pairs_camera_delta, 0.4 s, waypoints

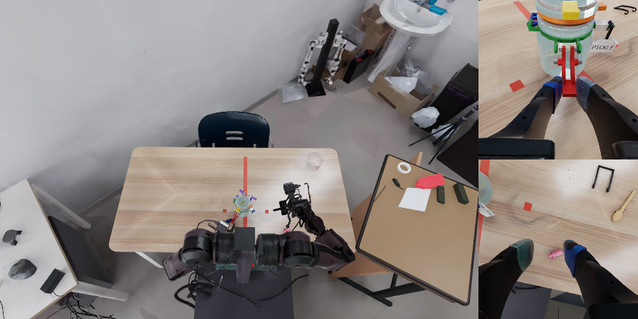R 217 207 1221, -10 11 99, 97 -20 12, 30. L -31 297 1304, 52 -55 65, 84 45 -29, 13. Camera 1337, 0 -51 -86

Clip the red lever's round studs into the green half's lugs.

R: position x=+0 y=+0 z=+0 rotation rx=-0.1 ry=+0.0 rz=+0.0 grip=-1 | L: position x=-2 y=+0 z=+1 rotation rx=+0.2 ry=-0.7 rz=-0.1 grip=+21
